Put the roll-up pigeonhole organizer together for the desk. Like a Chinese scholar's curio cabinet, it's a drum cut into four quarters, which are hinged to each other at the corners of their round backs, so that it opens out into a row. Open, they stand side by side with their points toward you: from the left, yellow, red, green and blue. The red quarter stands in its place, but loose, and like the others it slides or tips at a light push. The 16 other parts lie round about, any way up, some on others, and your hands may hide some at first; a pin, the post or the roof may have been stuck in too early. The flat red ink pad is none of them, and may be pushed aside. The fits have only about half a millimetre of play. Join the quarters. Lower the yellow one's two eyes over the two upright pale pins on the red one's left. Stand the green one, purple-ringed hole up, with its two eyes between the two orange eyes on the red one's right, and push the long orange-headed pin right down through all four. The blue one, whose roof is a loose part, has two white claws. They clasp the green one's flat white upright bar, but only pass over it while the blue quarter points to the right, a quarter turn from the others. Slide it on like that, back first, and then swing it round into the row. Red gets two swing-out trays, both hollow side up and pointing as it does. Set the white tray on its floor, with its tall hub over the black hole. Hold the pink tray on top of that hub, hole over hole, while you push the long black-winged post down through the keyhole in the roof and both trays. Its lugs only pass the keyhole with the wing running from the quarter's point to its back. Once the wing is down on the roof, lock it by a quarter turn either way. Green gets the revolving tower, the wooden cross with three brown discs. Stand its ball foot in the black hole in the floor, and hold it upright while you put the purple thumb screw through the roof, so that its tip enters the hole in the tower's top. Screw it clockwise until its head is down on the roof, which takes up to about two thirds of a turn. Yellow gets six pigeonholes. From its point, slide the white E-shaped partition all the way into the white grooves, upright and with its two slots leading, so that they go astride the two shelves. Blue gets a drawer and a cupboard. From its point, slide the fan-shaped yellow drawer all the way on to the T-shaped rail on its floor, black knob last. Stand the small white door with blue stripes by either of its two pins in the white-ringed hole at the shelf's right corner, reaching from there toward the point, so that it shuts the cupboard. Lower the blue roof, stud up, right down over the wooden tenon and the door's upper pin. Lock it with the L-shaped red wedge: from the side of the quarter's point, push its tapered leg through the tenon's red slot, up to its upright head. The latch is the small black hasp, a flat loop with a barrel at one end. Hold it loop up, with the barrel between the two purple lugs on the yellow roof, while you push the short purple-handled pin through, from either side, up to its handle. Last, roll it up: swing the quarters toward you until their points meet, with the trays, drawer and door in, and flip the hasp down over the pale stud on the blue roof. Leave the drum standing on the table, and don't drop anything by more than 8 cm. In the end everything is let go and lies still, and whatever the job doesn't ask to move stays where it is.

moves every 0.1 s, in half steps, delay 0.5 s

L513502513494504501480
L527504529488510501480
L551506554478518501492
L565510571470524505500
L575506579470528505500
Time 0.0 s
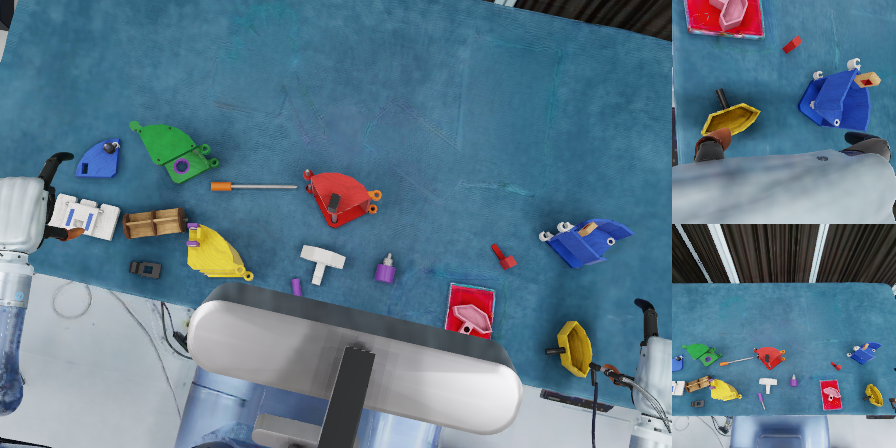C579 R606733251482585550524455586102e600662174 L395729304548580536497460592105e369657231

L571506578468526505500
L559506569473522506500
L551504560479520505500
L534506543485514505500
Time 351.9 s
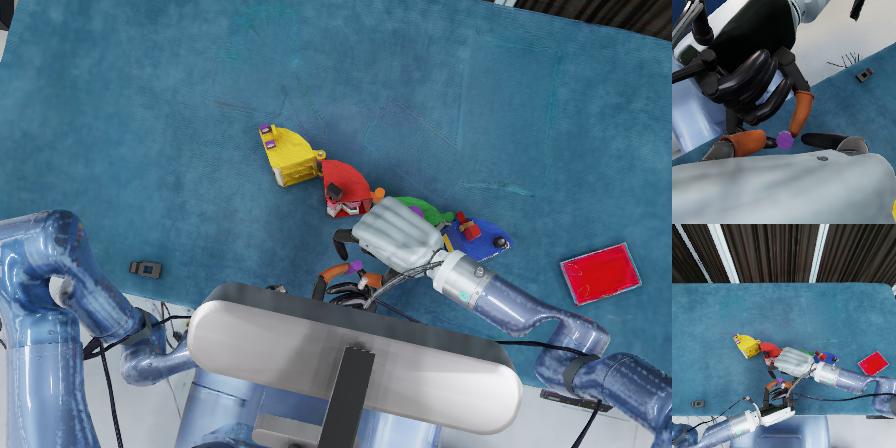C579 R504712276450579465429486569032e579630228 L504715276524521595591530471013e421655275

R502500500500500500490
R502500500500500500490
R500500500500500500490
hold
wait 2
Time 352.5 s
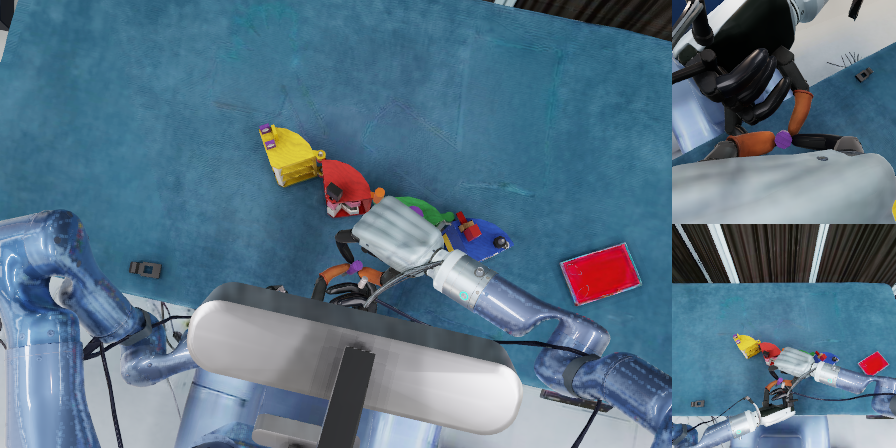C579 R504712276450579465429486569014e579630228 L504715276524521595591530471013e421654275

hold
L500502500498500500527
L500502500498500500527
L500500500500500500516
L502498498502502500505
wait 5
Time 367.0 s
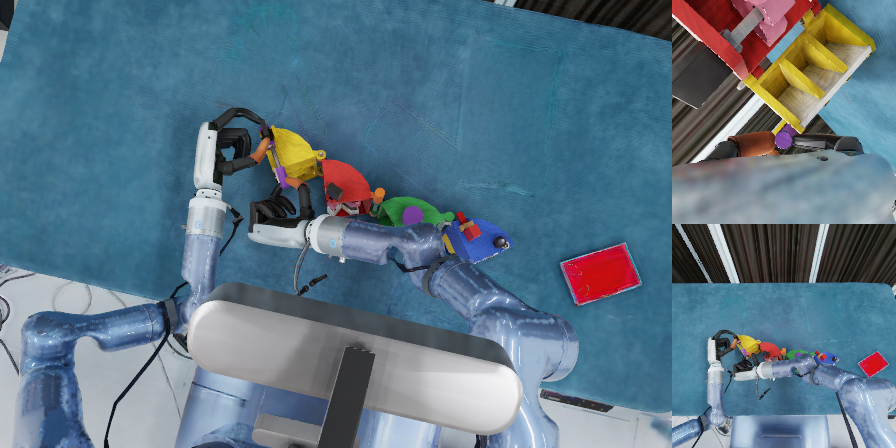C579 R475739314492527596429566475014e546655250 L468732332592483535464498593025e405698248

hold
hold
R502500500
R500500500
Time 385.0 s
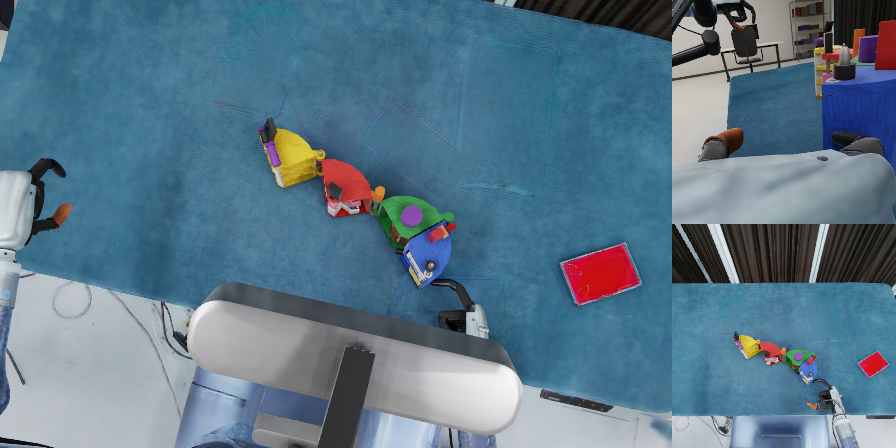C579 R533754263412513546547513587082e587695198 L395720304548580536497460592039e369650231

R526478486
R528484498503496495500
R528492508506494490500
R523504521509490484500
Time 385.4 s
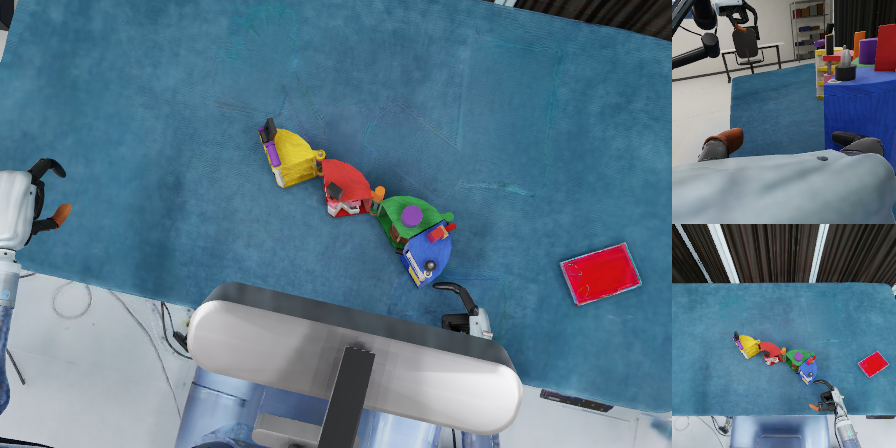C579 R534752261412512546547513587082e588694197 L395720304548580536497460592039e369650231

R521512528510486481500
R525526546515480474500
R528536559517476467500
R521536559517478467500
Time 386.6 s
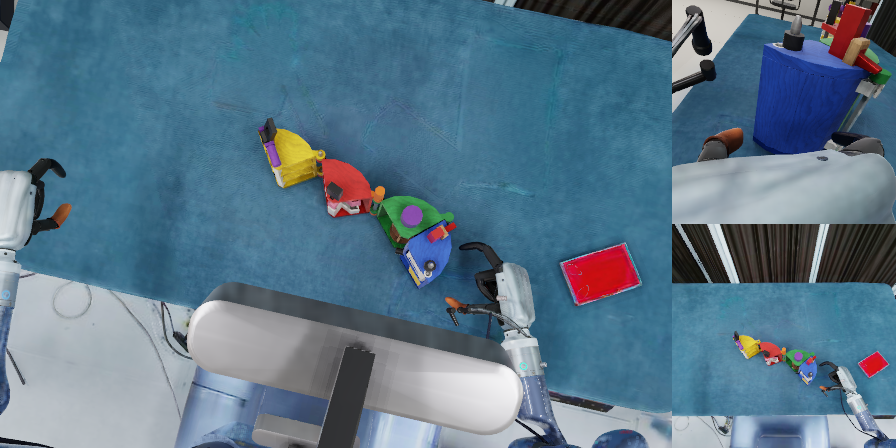C579 R549759278412538529522480595082e586692207 L395720304548580536497460592039e369650231

R496502499
R500500500
hold
R494500499
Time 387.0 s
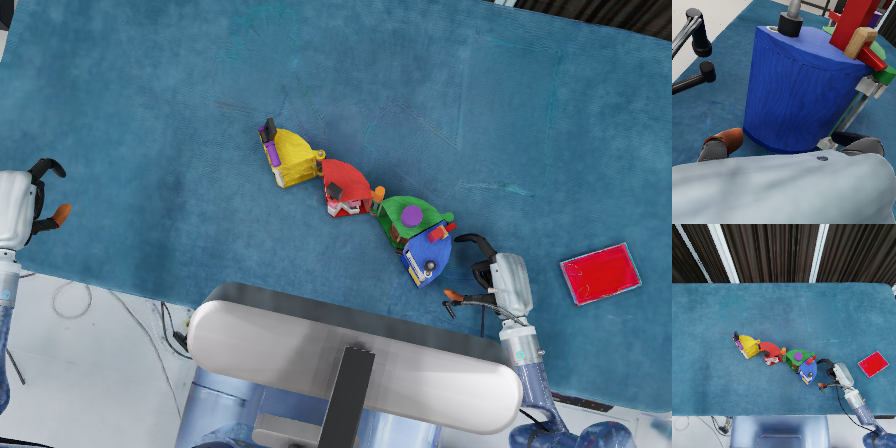C579 R547761281413543526517475595082e583695209 L395720304548580536497460592039e369650231

R489500498
R485500497
R485502497
R484506483509494486500
R484508467520490471500
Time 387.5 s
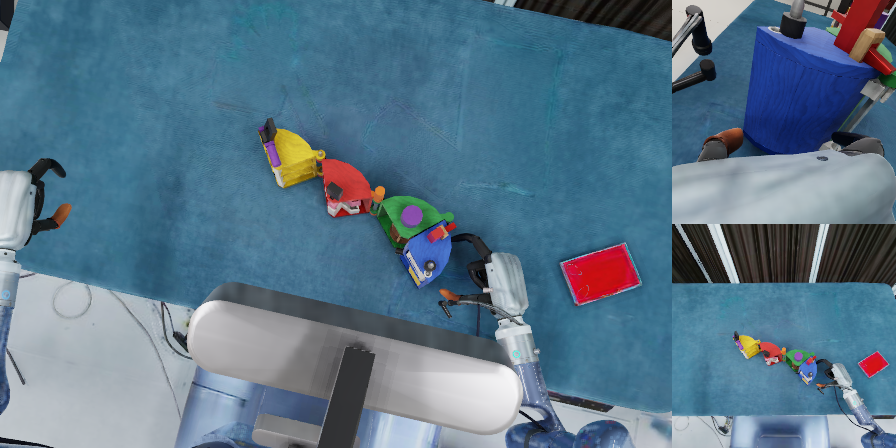C579 R546761281413543526516475596082e583695209 L395720304548580536497460592039e369650231

R478510458521486467500
R474512459521486467500
R473510463522486468500
R467510464522486468500
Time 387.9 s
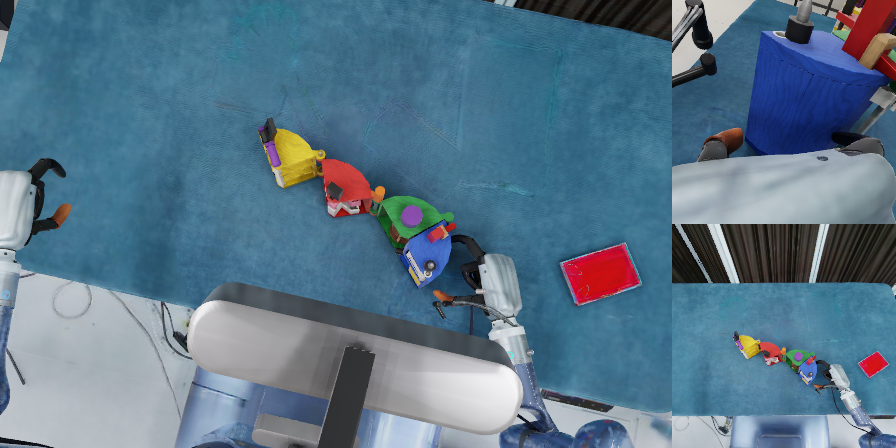C579 R544762280414545526515474595082e582696209 L395720304548580536497460592039e369650231

R466508469521486467500
R465508471521484467500
R462506476519484467500
R460506478521486467500
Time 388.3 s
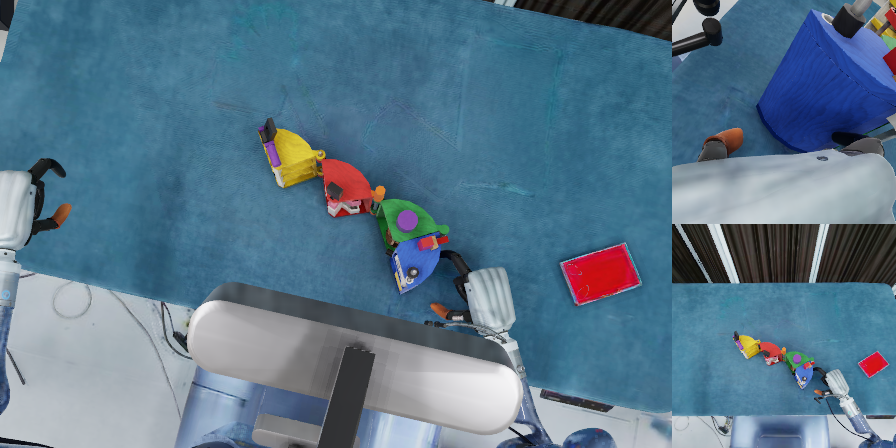C579 R540764273427562528496455589082e580700206 L395720304548580536497460592039e369650231

R460504485522486468500
R458502487522486468500
R457500493521484467500
R456500496520484469500
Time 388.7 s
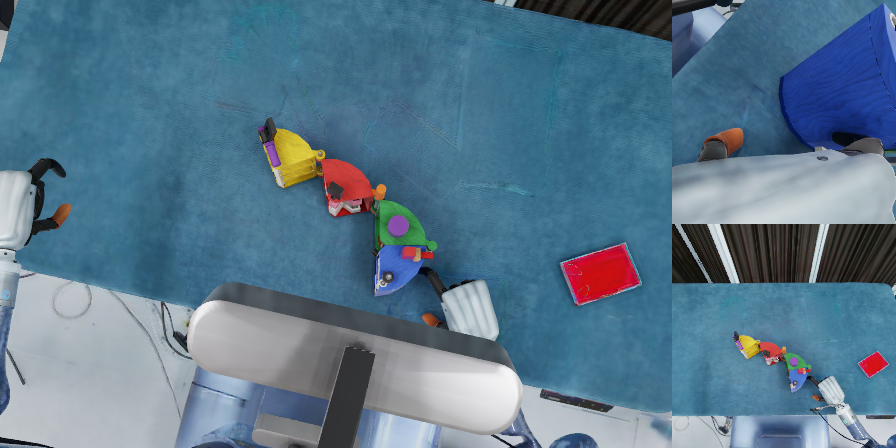C579 R535765268440574532477446581082e577703204 L395720304548580536497460592039e369650231

R465500500515488476500
R471500500510490481500
R476500501511492483500
R478500501511492483500
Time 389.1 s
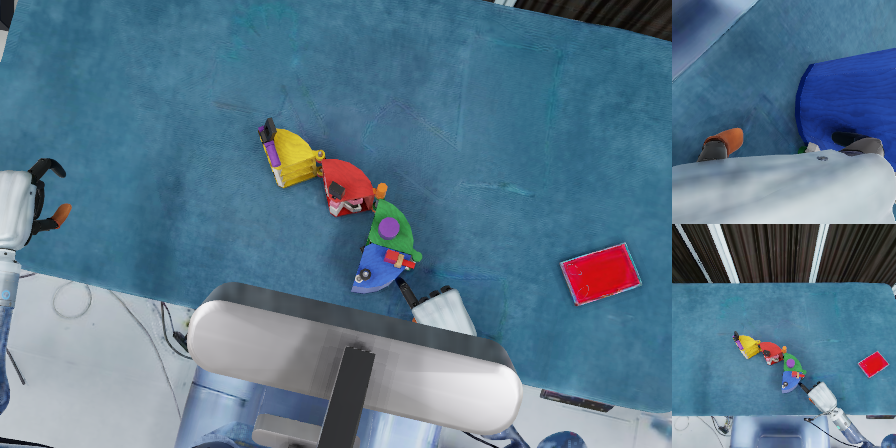C579 R528766266457581540456442569082e574705205 L395720304548580536497460592039e369650231

R485500499506494490500
R491502498
hold
hold
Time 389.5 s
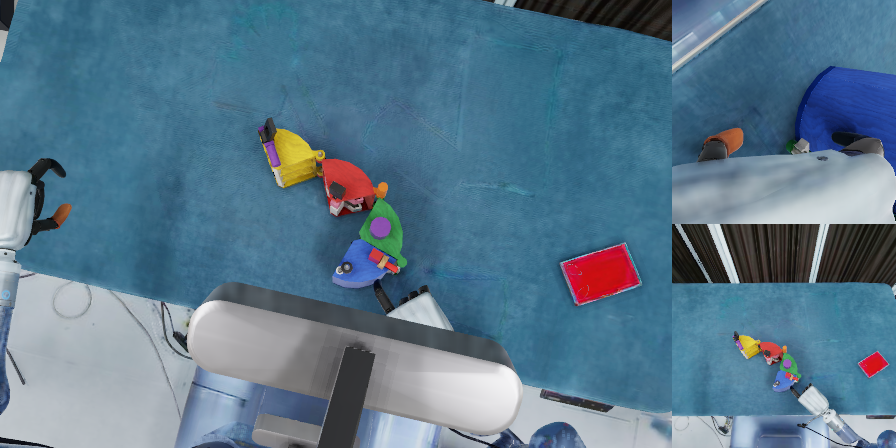C579 R521765267470582548440445558082e573705208 L395720304548580536497460592039e369650231

hold
hold
hold
hold
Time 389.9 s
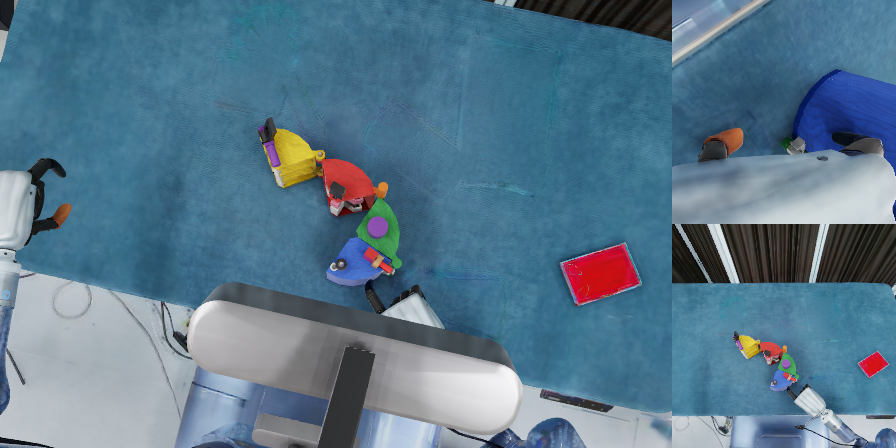C579 R520765267472582549437445555082e572705209 L395720304548580536497460592039e369650231

hold
R492498502504500491500
R484496504507500484500
R481494508509498484500
R484494510509498484500
R482496512510498481500
R483496514510500481500
R483496516508500482500
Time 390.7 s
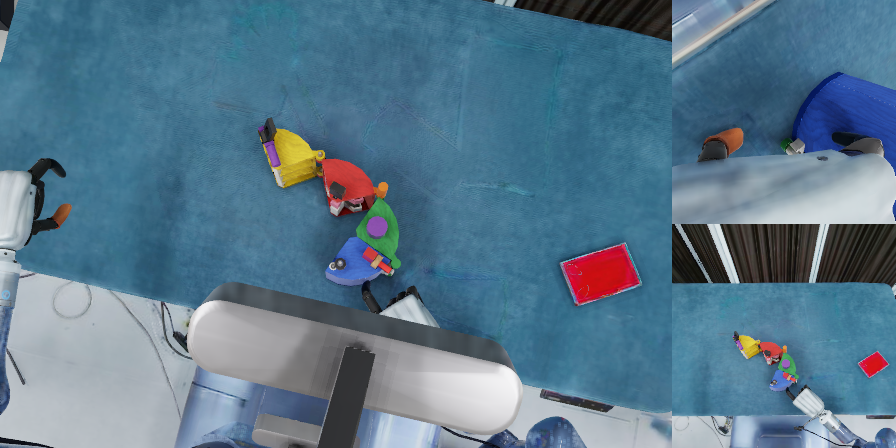C579 R518765267475583551434447553082e572704210 L395720304548580536497460592039e369650231

R483496514509500484500
R483496516509500484500
R484496518508500482500
R482494519508498482500
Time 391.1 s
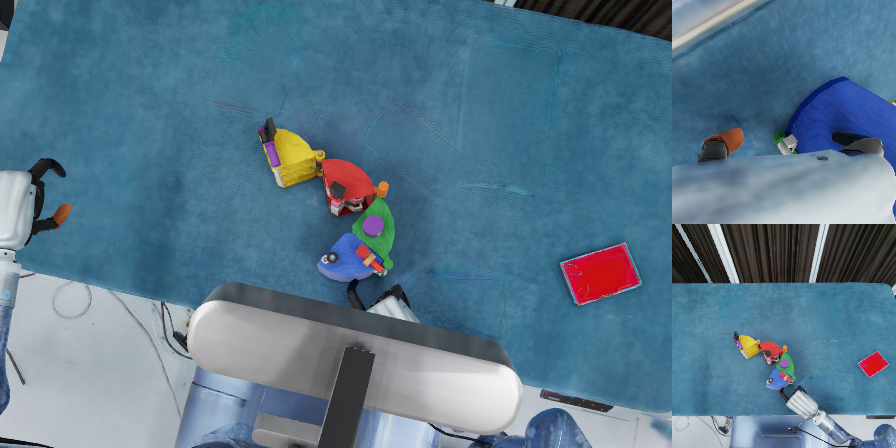C579 R514764268485581556426453548082e572703213 L395720304548580536497460592039e369650231

R484494518509498484500e499498504
R486496522511500483500e498498502
R488496521510500481500
R484494522508500482500
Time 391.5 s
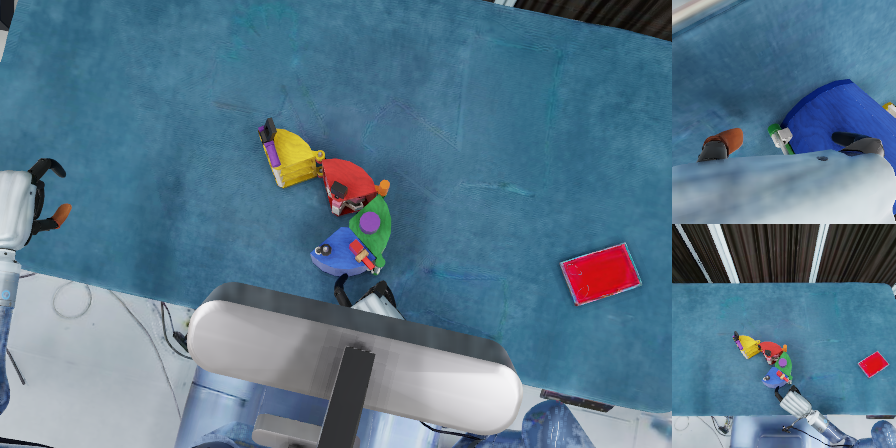C579 R509763271497578562419461544082e571702215 L395720304548580536497460592039e369650231

R484494522508500482500
R490496521509500486500
R492496518508500488500
R493496516506500488500
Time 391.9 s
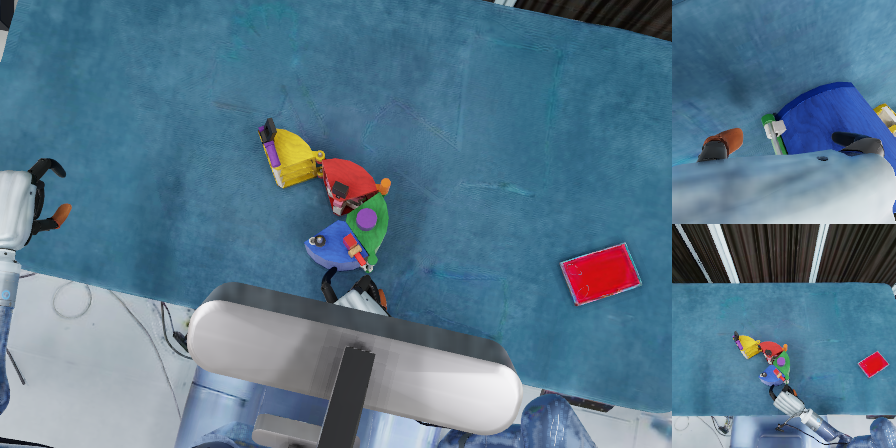C579 R506763274504574567415468541082e570702217 L395720304548580536497460592039e369650231

R495496515504500491500
R499498513503502493500
R499498513505502493500
R497496515504502491500
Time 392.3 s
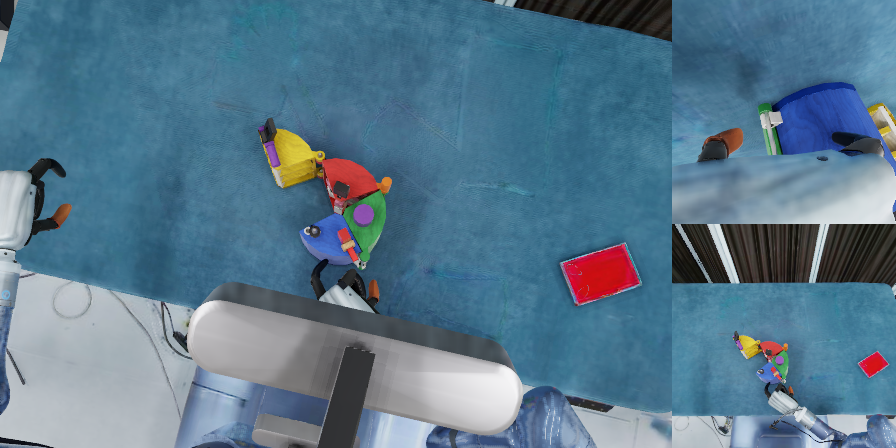C579 R502762278513567573410477537082e568701220 L395720304548580536497460592039e369650231

R497496515504500491500
R500498510
R505500505e505502493
R507500505e506504490
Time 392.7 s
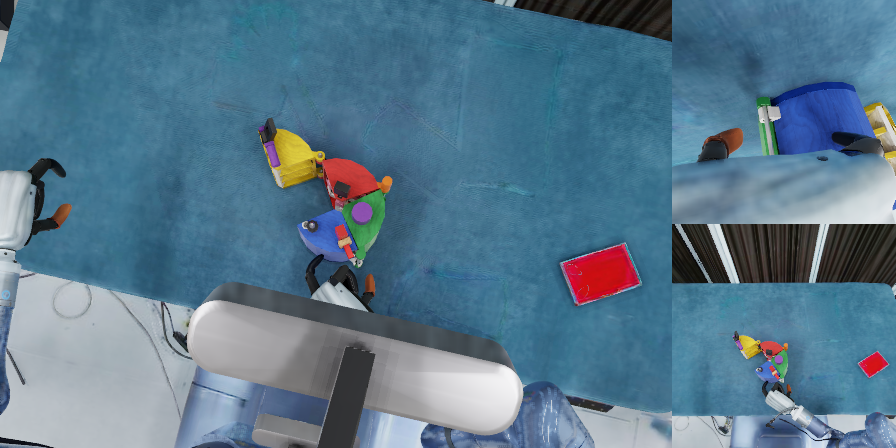C579 R501761280516565574409481536082e567700222 L395720304548580536497460592039e369650231

R507500505
R507500505
R507500503
R507500503
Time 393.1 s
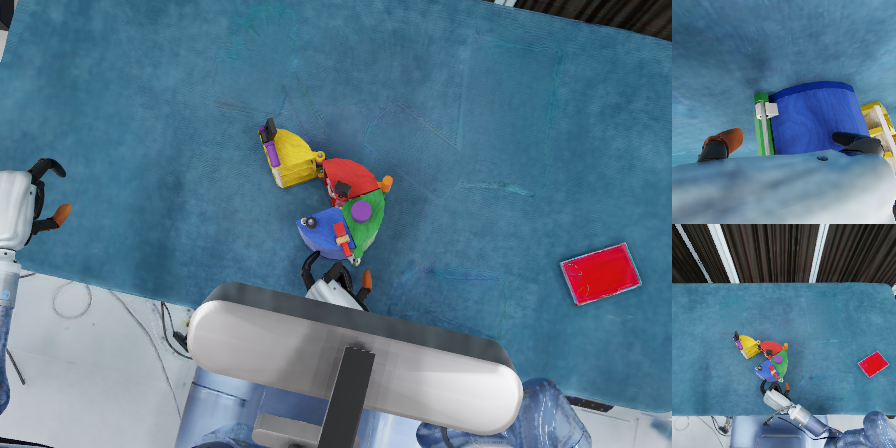C579 R500761281518563576408484535082e567700222 L395720304548580536497460592039e369650231

R505500503
hold
hold
hold
hold
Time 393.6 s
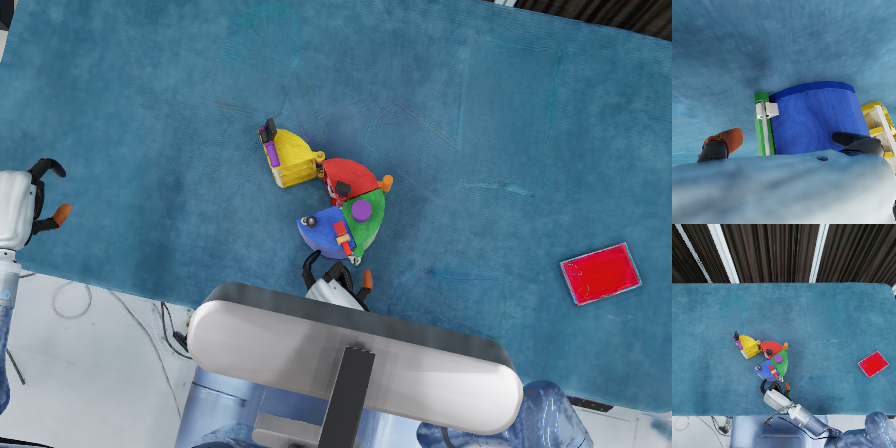C579 R500761282519562576408484536083e567700222 L395720304548580536497460592039e369650231

R496498493 L516506509496504499510
R493498485 L535514519493508497510
R489492478 L569526534488516492508
R486486474 L592536545483520489505
R492476475498500502500 L608542553479522488500
R501468475 L613544556478524486500
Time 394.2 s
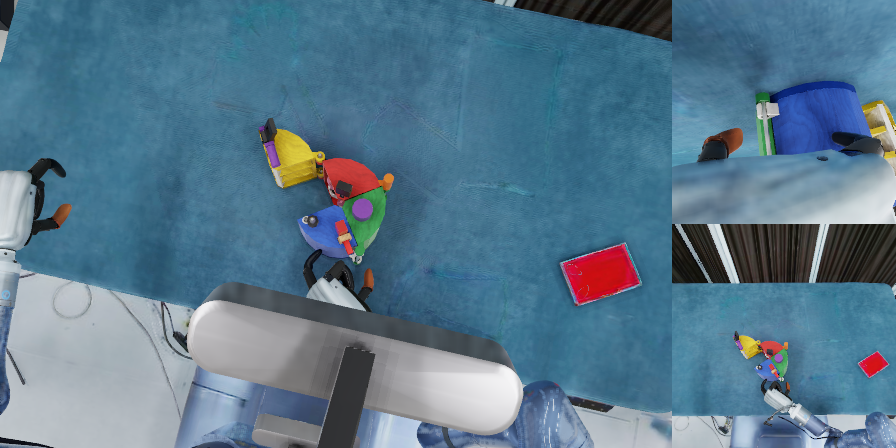C579 R500761282519562576408484536083e568700221 L396721305548580536497461592040e369650232

R517468476498504509500 L615546556478524486500
R530470479496506511500 L613548556479524488500
R558470477496514519500 L615546556479524488500
R582468473494518526500 L615546556479526488500
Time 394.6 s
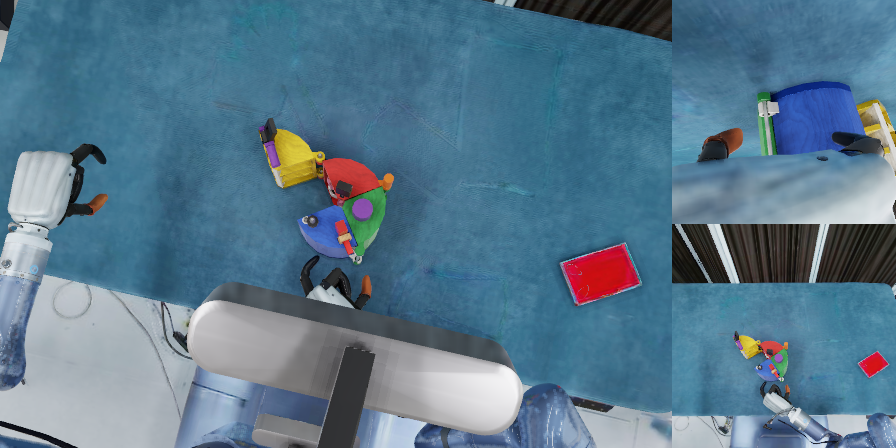C579 R499758278520562576408484537083e569700220 L410727312556580522505470595045e373651239

R604468470493524530500 L608544551479524490500
R611466473493526534500 L597544548482522492500
R613468472494528536500 L582536537486518493500
R615466472494528536500 L566534528491516498500
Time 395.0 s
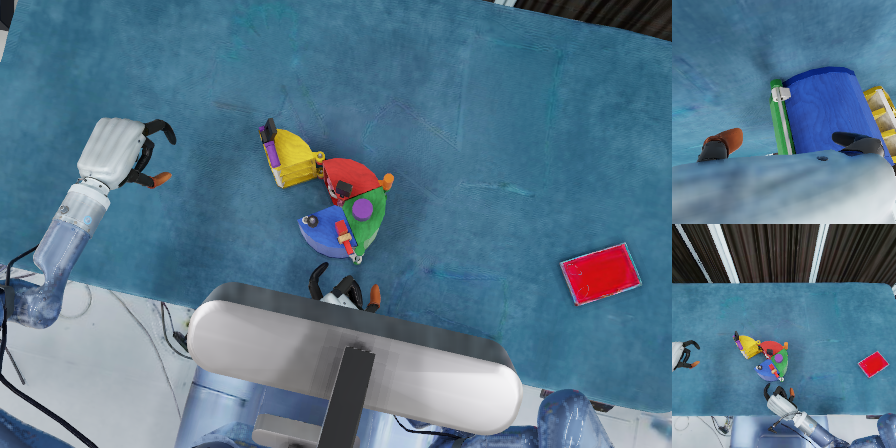C579 R505752274519565574411479541083e575697218 L433736323566575500519484597045e381654252

R614466470492528537500 L549526516494512499500
R615468472491530535500 L537522508496510501500
R615468472491530535500 L523514495496506499500
R615470472492530537500 L513508487
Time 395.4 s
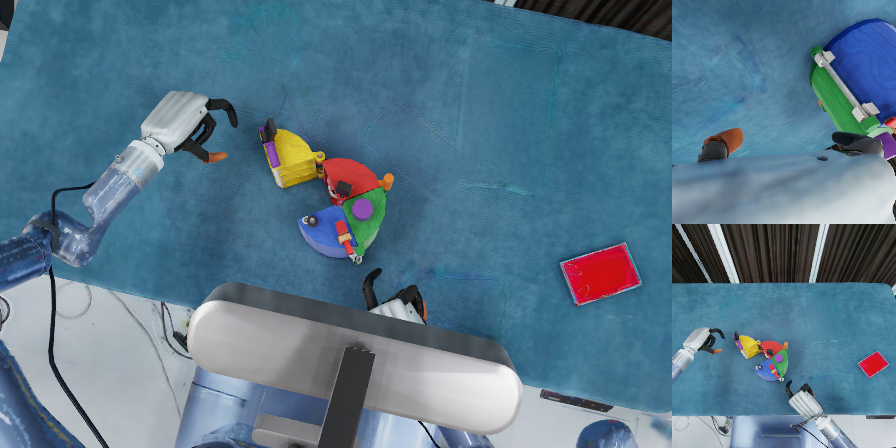C579 R526746269515573567427463557083e585693208 L454743333571567479532495595045e393661263

R615468474492530537500 L506504488
R615468474491528535500e529438455
R619468473491528535500e525432457 L497498503
R619470473489530533500
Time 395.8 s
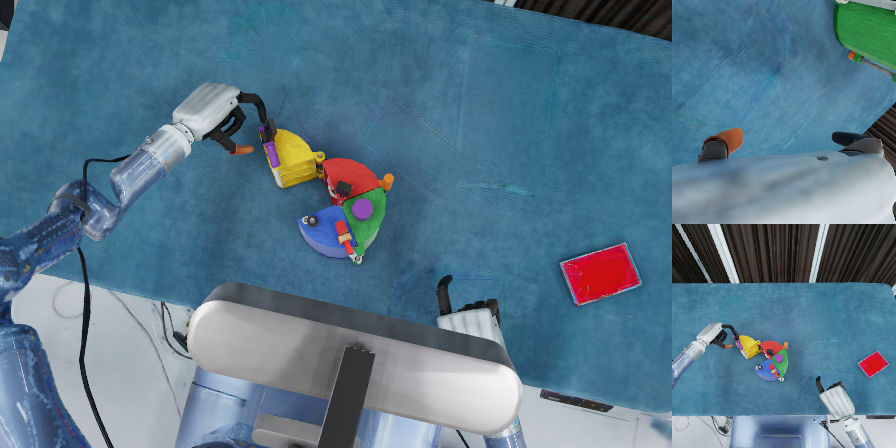C579 R550739264507580560453450573083e593686198 L463747336571564471539499592045e402666267

R611472475491528531500
R603474477492524528500
R588480480493520522500
R572482484494516518500
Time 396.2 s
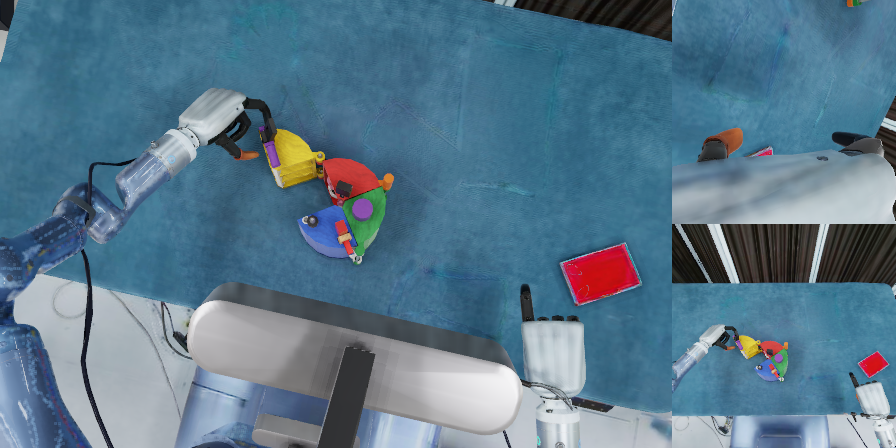C579 R576732258494584553488446583083e599673189 L465748334571564469540500592045e402667267

R551488489495512513500
R539492491496508509500
R515498495497504507500
hold
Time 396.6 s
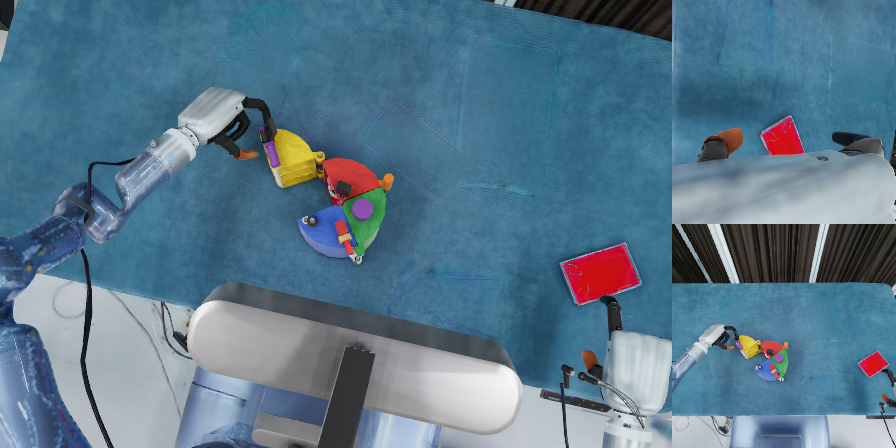C579 R596727254486585551512451586083e601661185 L465748334571564469540500592045e402667267

R494502501
R496502501
R496502501
R496502501
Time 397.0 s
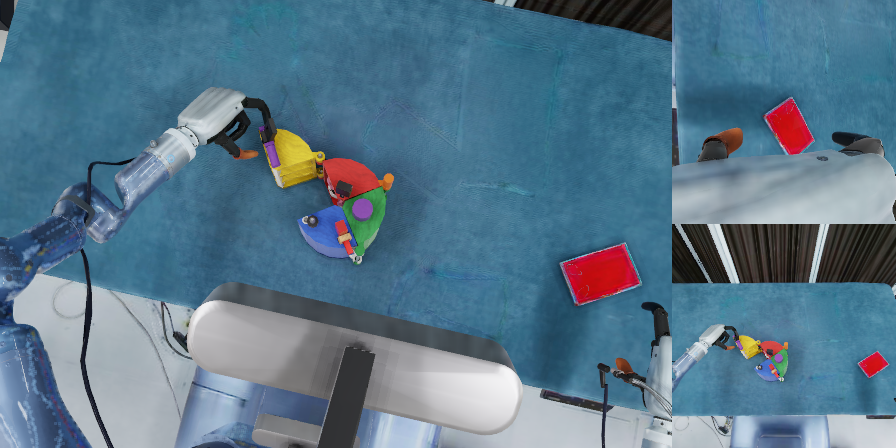C579 R606724251482585550523455586083e602654183 L465748334571564469540500592045e402666267

R496502501
R496500501
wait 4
L503500493
L504500489
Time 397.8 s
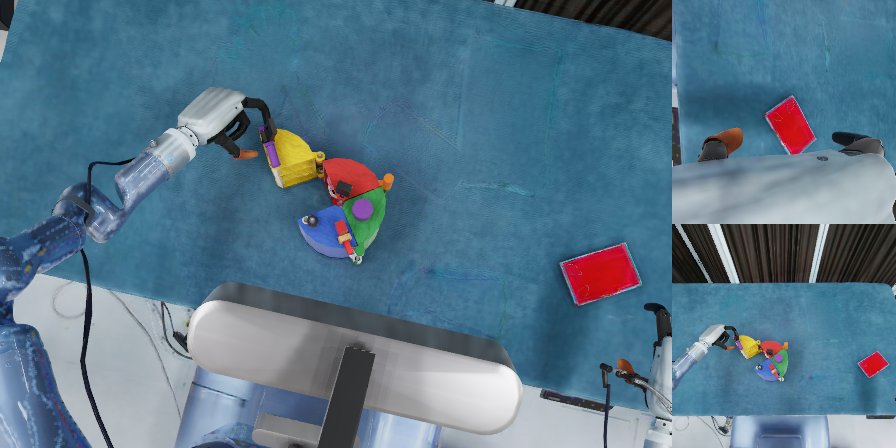C579 R606724251482585549524455586083e602653183 L465748334571564469540500592045e402666267

L505500485
L505500485
L499498476497494495500
L493498469492490490500
L492500463489486488500
L491500461492486490500
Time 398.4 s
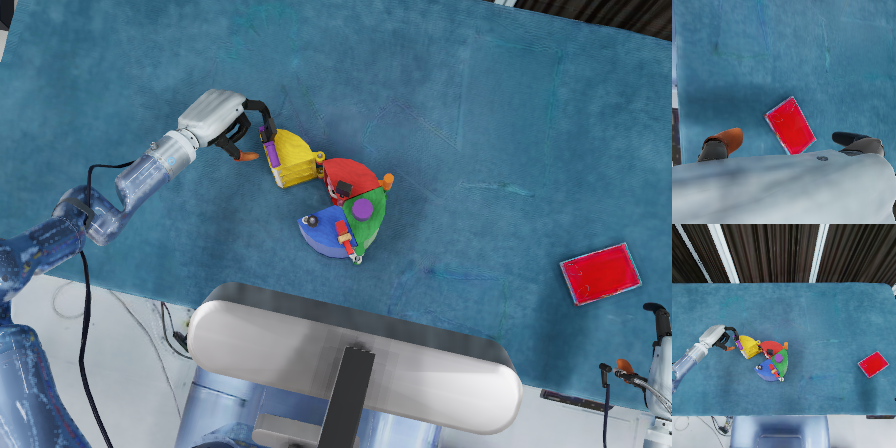C579 R606724251482585549524455586083e602653183 L465748333570564470540499592045e401666267

L497498458491486488500
L499498459491488488500
L503496458491488488500
L503496458491488488500
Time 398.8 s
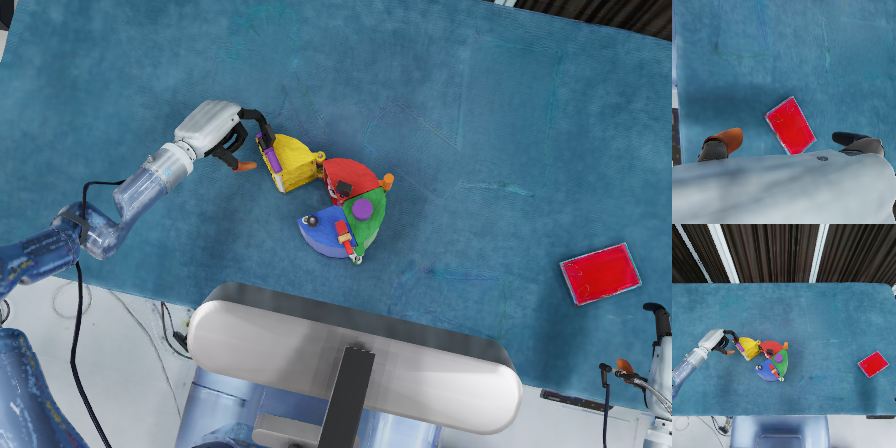C579 R606724251482585549524455586083e602653183 L463748328575560472534501594046e397666264

L507498459489486488500
L510498461491486488500
L515496460491486488500
L517498457491488488500
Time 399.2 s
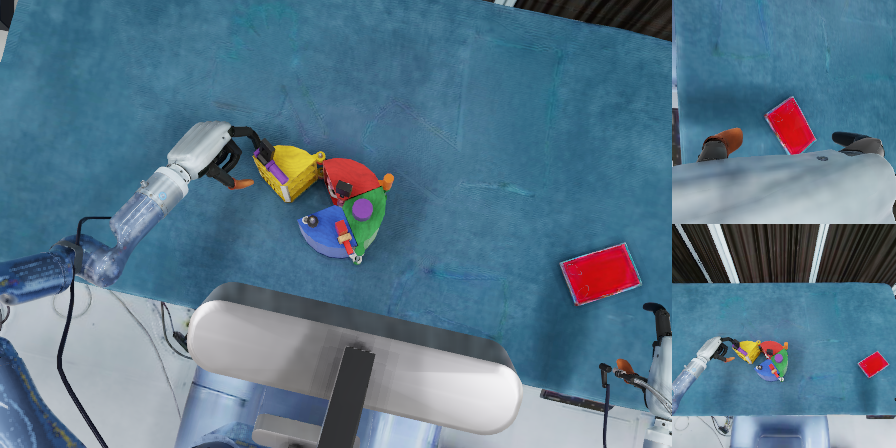C579 R606724251482585549524455586083e602653183 L462748321581554475527504596046e392666261

L523498458489488486500
L524500460489486488500
L528498461491486488500
L528498461491488488500
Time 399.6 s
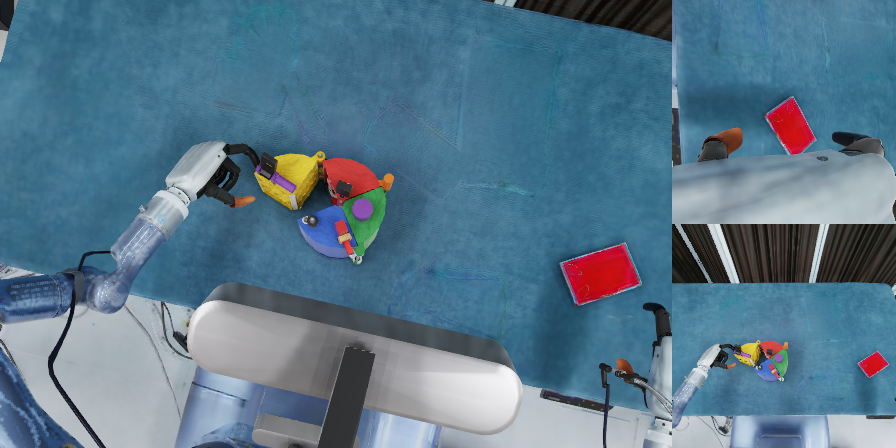C579 R606724251482585549524455586083e602653183 L463748314586547481518507598046e389668258

L531498464491488488500
L533498466489486488500
L534498470491488488500
L531498475492490490500
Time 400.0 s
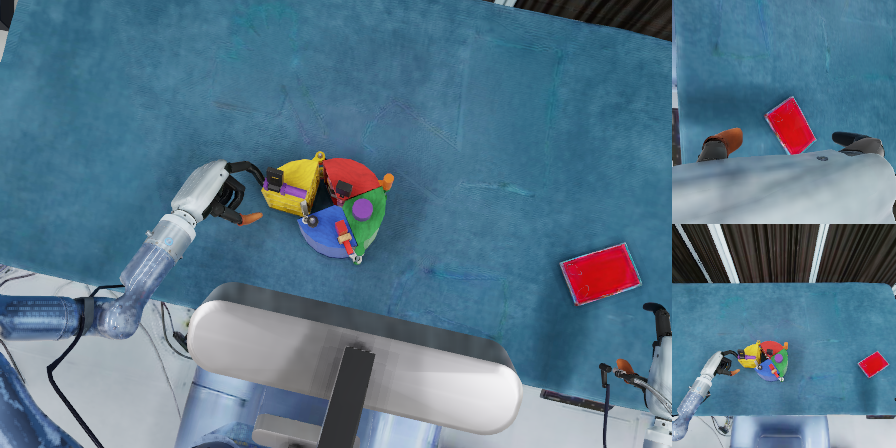C579 R606724251482585549524455586083e602653183 L466747306591539487509512599046e388671256

L526500480494492491500
L523498483494494493500
L520500487495496495500
L518498490497496495500
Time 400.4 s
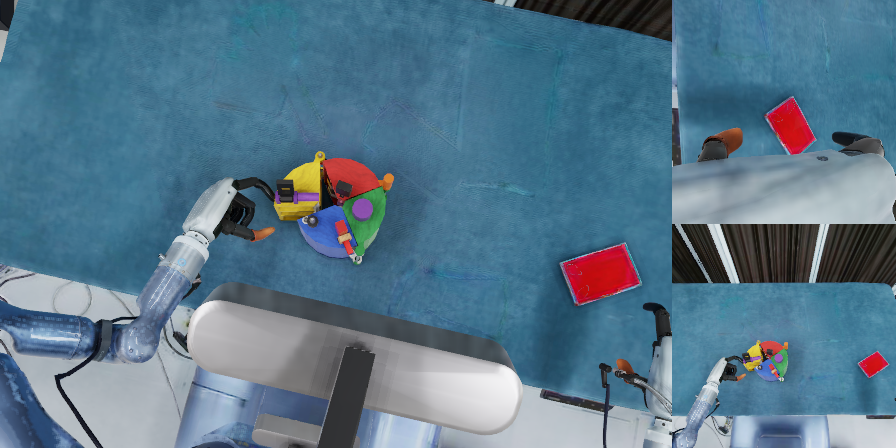C579 R606724251482585549524455586083e602653183 L471747300594532493501517598046e389677254

L518498490497496495500
L518498490497496495500
L518500490497496497500
L512500491
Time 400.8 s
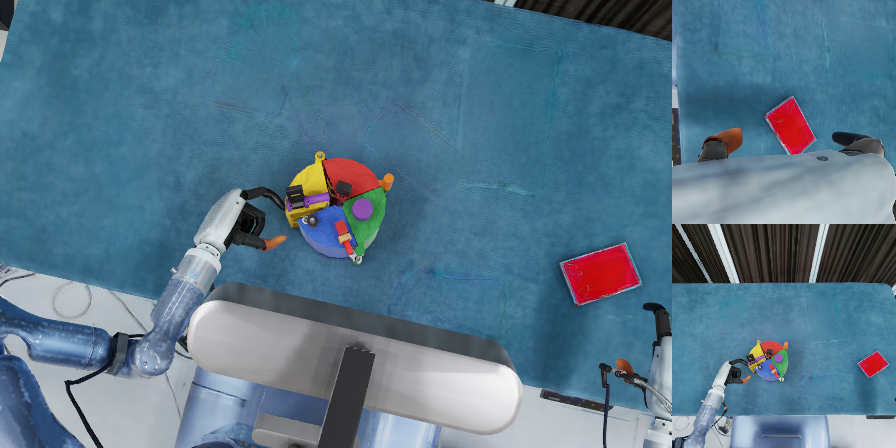C579 R606724251482585549524455586083e602653183 L475747297596527498496521598046e392682253

L509500494
L505500497
L505500497
L505500497
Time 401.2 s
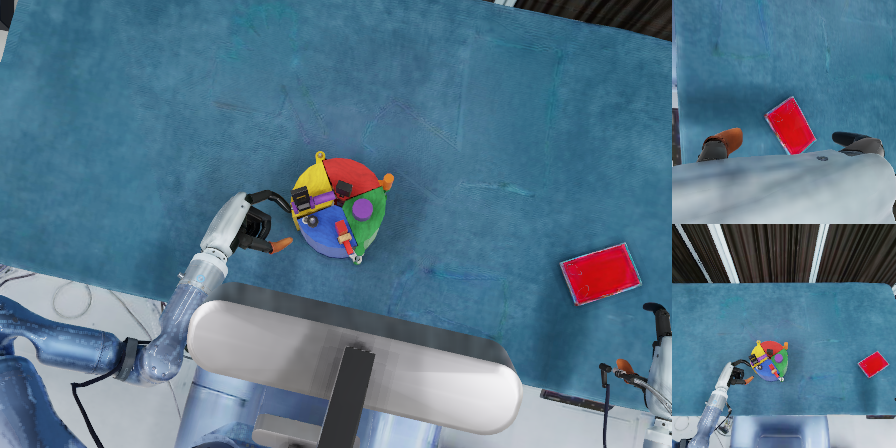C579 R606724251482585549524455586083e602653183 L477746296597525500494523597046e393684253

L503500497
L503500497
hold
hold
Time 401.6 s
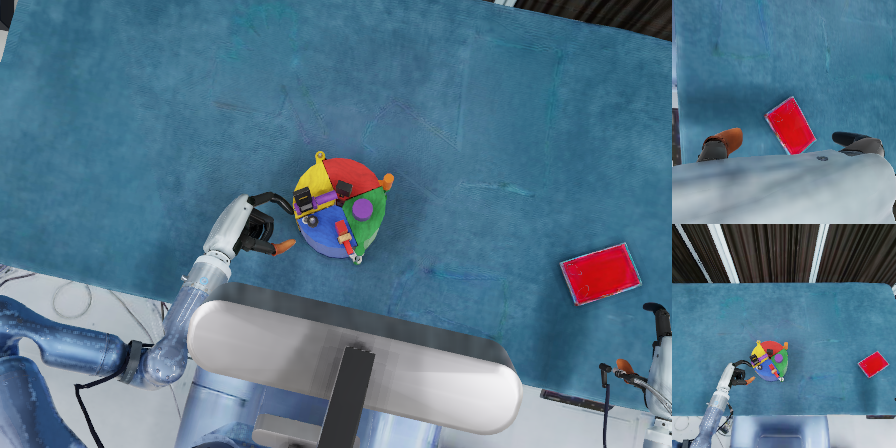C579 R606724251482585549524455586083e602653183 L478746296597524501494523597046e394685253

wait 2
R481500508498494500463 L491498498
R463500517496488499463 L483498496
R429496532492478500482 L473492498
R409494541490472500500 L469488501
R393490551490468502500 L457474508501500504500
R387488554489466505500 L445464510503500505500
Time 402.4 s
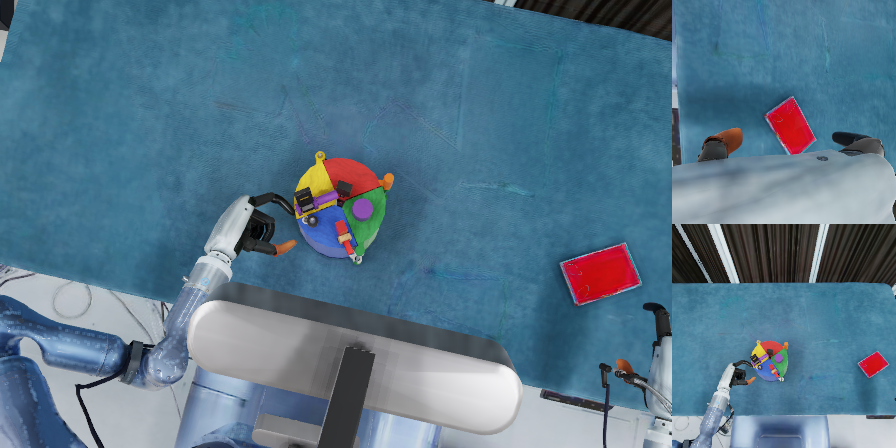C579 R605724252481585549523456586077e602653184 L479746295597524500494523597046e394685253

R387482561491468506500 L411460516512498518500
R391478564493470506500 L389462517519498531500
R394474567496472509500 L371464521525496539500
R397472570498474511500 L367464520528496541500
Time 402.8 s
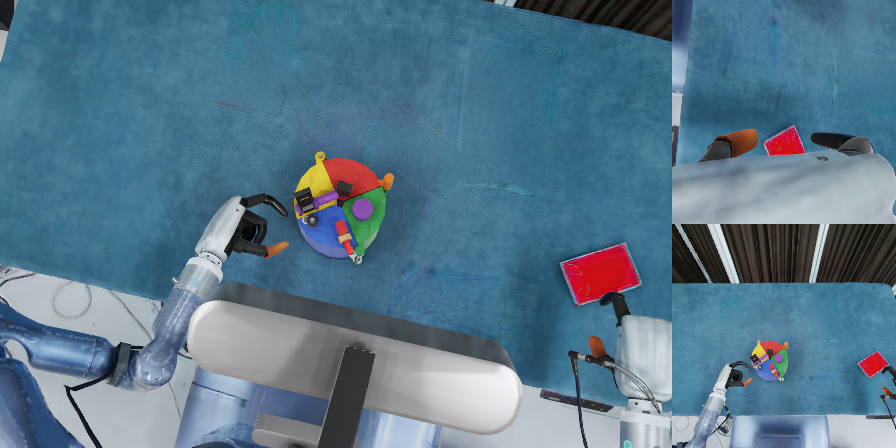C579 R588724259473588539507462592048e601648191 L474743294597524499495524597046e389680251

R399468572501478514500 L362466517530496542500
R400464574502478516500 L362466517531496544500
R400464574502480518500 L362466517529496545500
R403462577504482518500 L363466519529496545500
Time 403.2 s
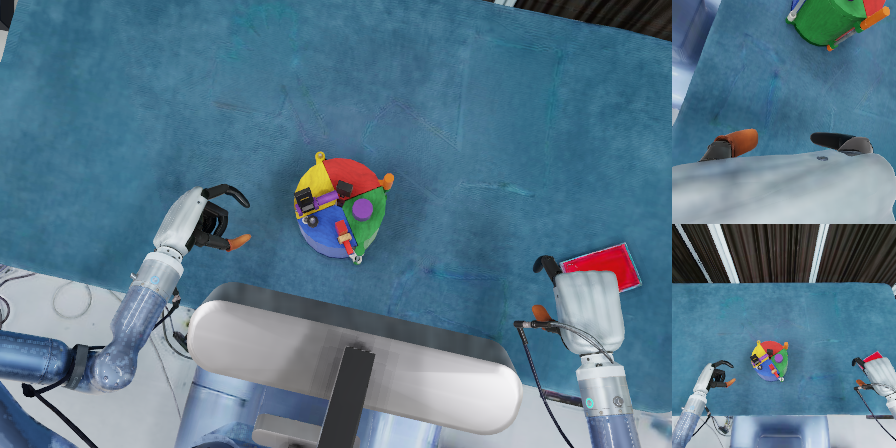C579 R568720270463589528490466594048e599642200 L458736297593537502492513599046e381670249

R398466574502482516500 L366468516528496543500
R395470573501480514500 L372470515528496541500
R390486566499480506500 L392474512522498534500
R387498562498480498500 L408476511519498529500
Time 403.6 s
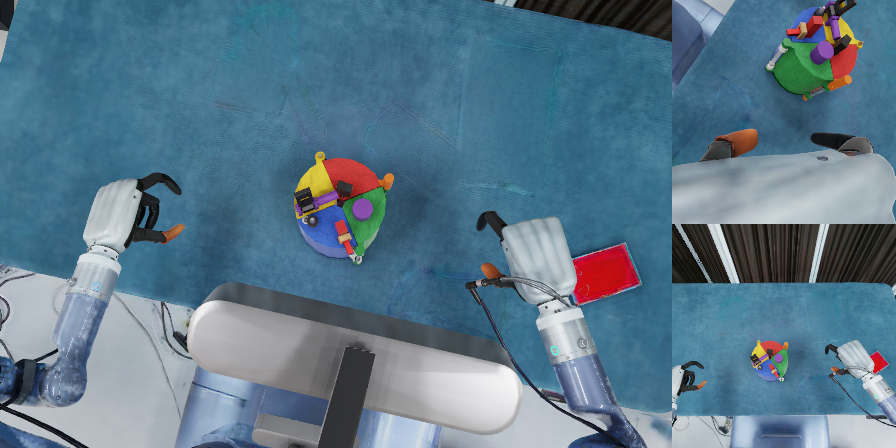C579 R548713285450584521479464591048e594639211 L433730300578561514490490599046e374658242

R383520545493480487500 L432482507513498522500
R386538532490482476500 L448488504510498516500
R394560512486484466500 L472494502506500509500
R404572501485486460500 L486496501
